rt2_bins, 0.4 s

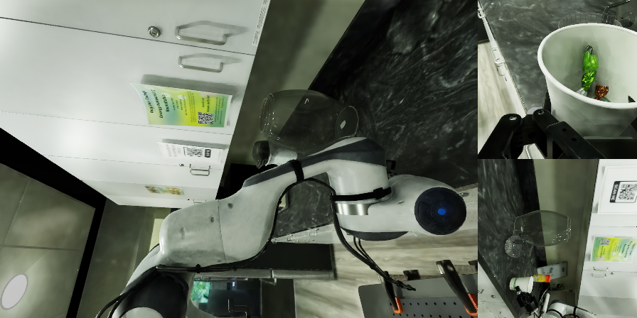R 428 -76 74, 53 74 -41, 81 -59 -2, 73. Camera 131 -597 552, 54 83 -13, 0 -16 -99

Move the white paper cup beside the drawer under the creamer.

0 123 140 130 128 127 126 41
